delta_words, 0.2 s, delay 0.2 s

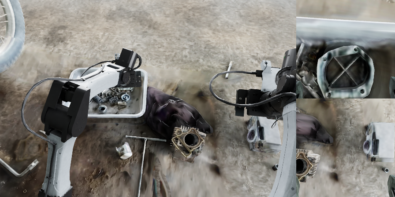R 297 526 342, 4 90 44, 99 1 -12, 98. L -103 765 643, -4 81 58, 100 1 7, 98. Camera 830, 0 81 58, 100 0 0

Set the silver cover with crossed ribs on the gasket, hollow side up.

R right 0 tipaway 0 L right 1 down 6 away 5 tipnear 3 open 1
